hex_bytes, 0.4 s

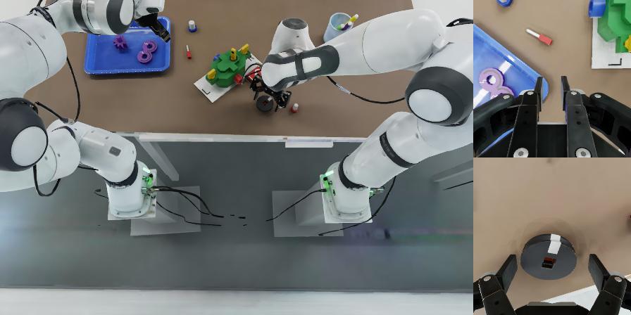R 120 979 530, -14 97 -21, 84 0 -55, 88. L -233 808 692, 22 96 19, 66 0 -75, 23. Camera 1001, 1 95 31, 100 -1 0

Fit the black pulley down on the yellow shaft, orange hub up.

8048027FD80080080000C800800800800800800BF4
